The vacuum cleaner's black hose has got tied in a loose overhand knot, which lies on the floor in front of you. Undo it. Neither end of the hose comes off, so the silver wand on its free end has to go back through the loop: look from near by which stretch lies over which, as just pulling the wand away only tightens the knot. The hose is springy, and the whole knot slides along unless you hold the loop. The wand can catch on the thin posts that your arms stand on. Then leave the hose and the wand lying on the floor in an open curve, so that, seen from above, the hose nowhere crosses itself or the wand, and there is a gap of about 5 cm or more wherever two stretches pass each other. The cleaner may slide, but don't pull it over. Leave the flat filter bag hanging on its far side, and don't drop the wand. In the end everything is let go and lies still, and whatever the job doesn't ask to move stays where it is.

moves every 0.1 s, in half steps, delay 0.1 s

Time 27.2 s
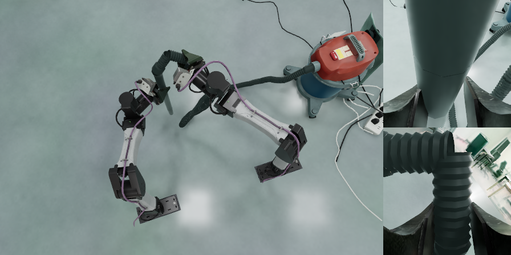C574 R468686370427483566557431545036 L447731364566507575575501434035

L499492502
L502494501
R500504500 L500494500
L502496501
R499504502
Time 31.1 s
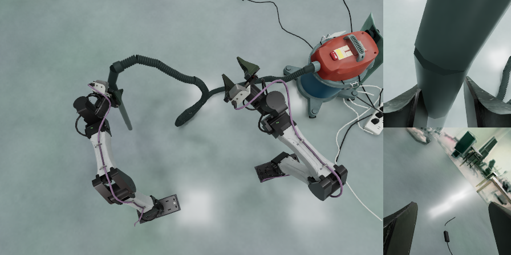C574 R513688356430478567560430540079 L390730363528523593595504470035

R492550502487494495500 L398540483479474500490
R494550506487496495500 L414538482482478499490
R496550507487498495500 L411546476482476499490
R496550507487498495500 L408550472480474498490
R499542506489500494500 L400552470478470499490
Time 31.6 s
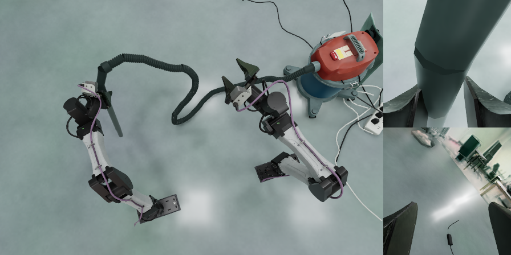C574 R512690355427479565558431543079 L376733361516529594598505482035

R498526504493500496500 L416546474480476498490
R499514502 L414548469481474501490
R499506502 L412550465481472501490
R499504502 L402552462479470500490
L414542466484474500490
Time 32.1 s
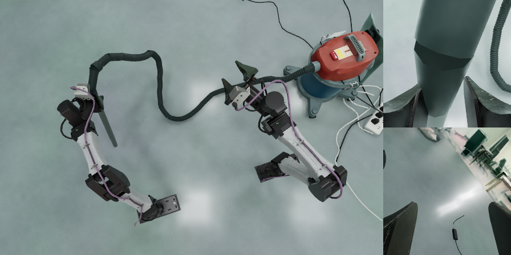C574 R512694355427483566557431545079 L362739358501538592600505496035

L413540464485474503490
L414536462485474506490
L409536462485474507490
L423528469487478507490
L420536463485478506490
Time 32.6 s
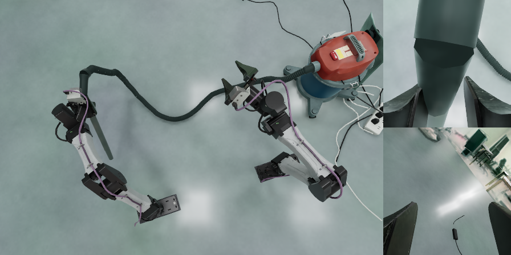C574 R512694355427483566557431545079 L350746353488546588599507510035

L417542457484476505490
L409552450480472503490
L422546455483476502490
L425550450481478501490
L425554445479478500490
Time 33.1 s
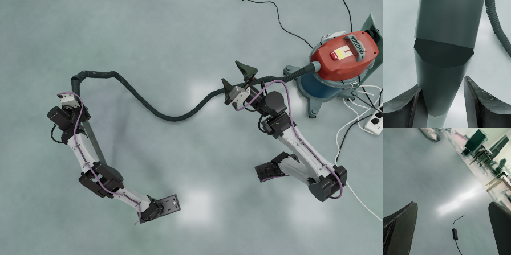C574 R512694355427483566557431545079 L337753348474553581597511523035

L418560441478476499490
L431554446480480498490
L432562440477480496490
L437568436476482494490
L433576431475482491490
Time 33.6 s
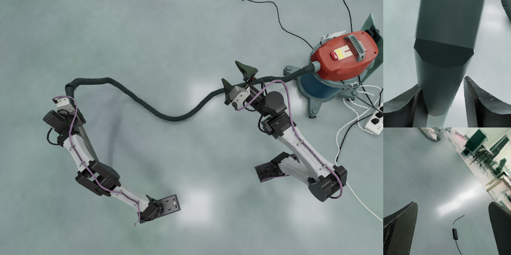C574 R512694355427483566557431546079 L326760342467560573594513532035

L446570436477484492490
L451578432474484490490
L454584429473486487490
L450590425471486486490
L461580430474488488490
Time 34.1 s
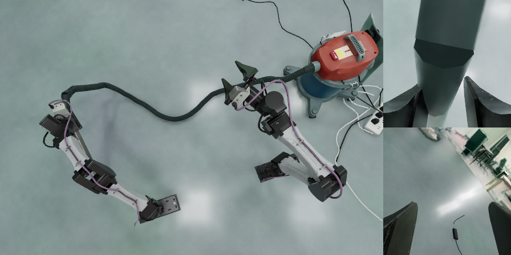C574 R512694355427483566557431546079 L317769335463567565592514538035

L464588423471488486490
L466594420470486484490
L463602418468486483490
L473592424472488485490
L479598418468488483490
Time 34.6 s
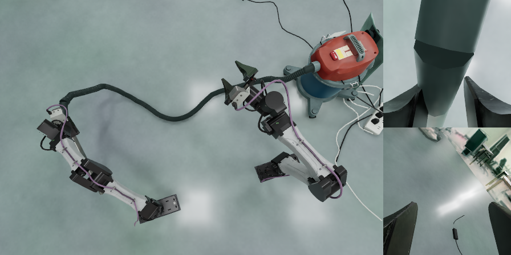C574 R512694355427483566557431546079 L309779329462573557590514542035

L482602412467488482490
L478608411468488480490
L487598415469490481490
L493604409468490480490
L497606405466490479490
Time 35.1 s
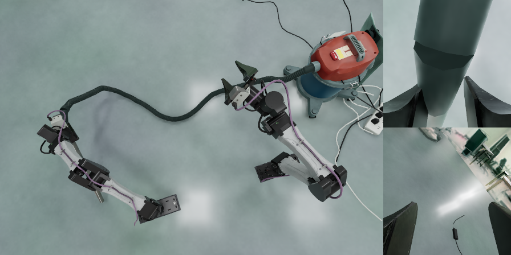C574 R512694355427483566557431546079 L303791321462579548588515545035

L497612402466490479490
L502600410470490479490
L509604405469490478490
L513606402467490477490
L513614398465492476490
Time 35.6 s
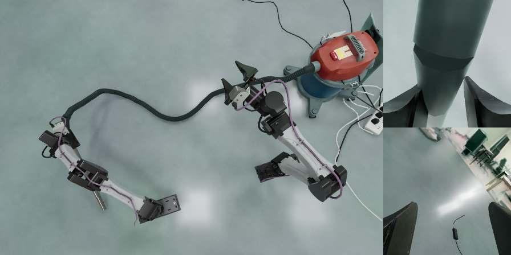C574 R512694355427483566557431546079 L299802314463584540587515547035

L517602407469492478490
L525608400468492476490
L530610396468492476490
L533620390466492475490
L534610400468494476490
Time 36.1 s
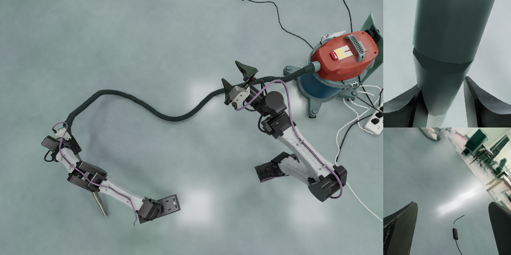C574 R512694355427483566557431546079 L297812307464587534586516548035

L537598411471494477490
L540602410472494476490
L543612405471494475490
L543608409472494476490
L544620399470492472490
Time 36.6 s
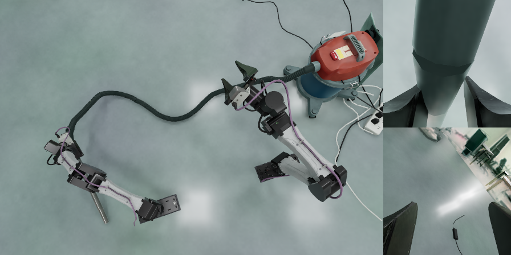C574 R512694355427483566557431546079 L296821300466590527586517549035

L544602408473494474490
L546608404473494474490
L545612401473494474490
L548620396473492474490
L547604410475494475490
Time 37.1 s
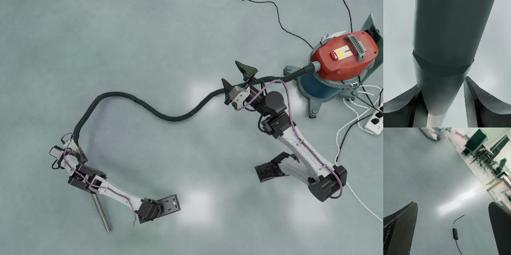C574 R512694355427483566557431546079 L297834291470593520585517549035

L544580424478494477490
L544578424480494478490
L545588418480494478490
L553608404478494474490
L553600408479494475490
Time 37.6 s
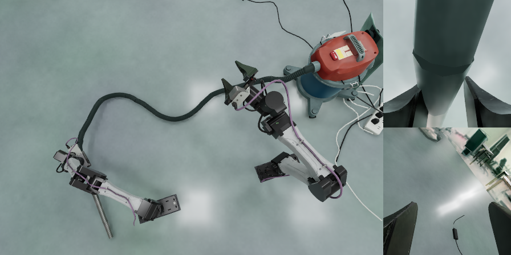C574 R512694355427483566557431546079 L298843285473595514585517549035

L551582419481494476490
L552578421481494476490
L556588419481494476490
L563606409480494473490
L566594413482494474490
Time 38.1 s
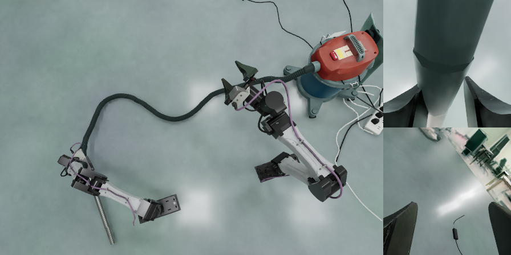C574 R512694355427483566557431546079 L300853278475596509585517549035

L564578421484494475490
L561568426485494478490
L564572428486494476490
L571582425484494475490
L577586421483494473490
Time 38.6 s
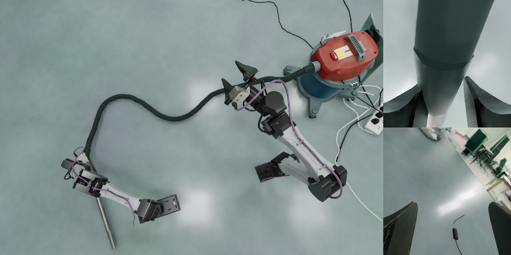C574 R512694355427483566557431546079 L301859274477597507586517549035

L577582421483494473490
L573572426485494473490
L570564431487492474490
L568560435487492474490
L570562435487492474490
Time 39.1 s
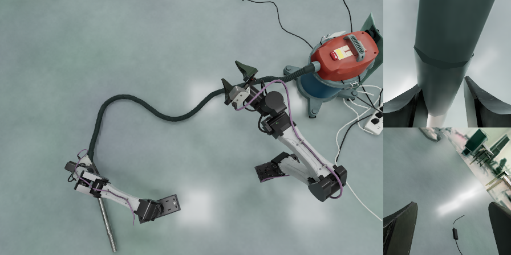C574 R512694355427483566557431546079 L303866269479598504586517548035

L571562434487492474490
L567556436488494475490
L562548441487494477490
L561546442489492478490
L563546443488492475490
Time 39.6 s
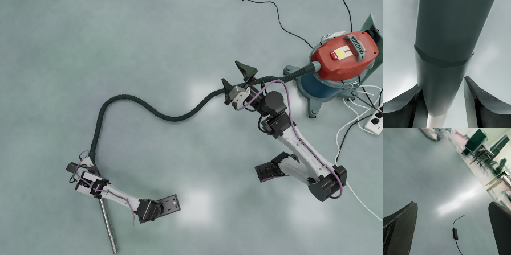C574 R512694355427483566557431546079 L304868268480598503586516548035

L565546444488492475490
L565546444488492475490
L562538450489494478490
L551526462492496482490
L542516477493498485490
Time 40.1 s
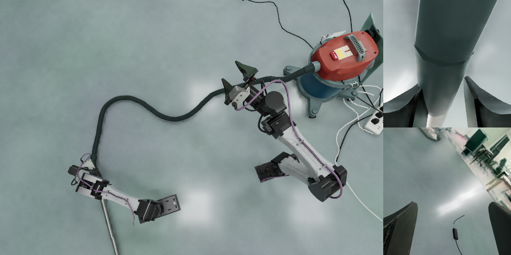C574 R512694355427483566557431546079 L307872263483599501586514550035

L533508490495500488490
L525506496496500491490
L520504497497500494490
L514504499498500495490
L512504500
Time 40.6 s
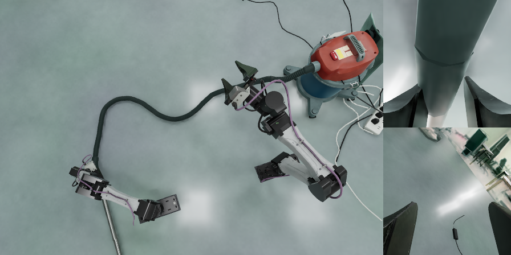C574 R512694355427483566557431546079 L310873261487599499586512550035

L509502500
L505500503
hold
hold
hold
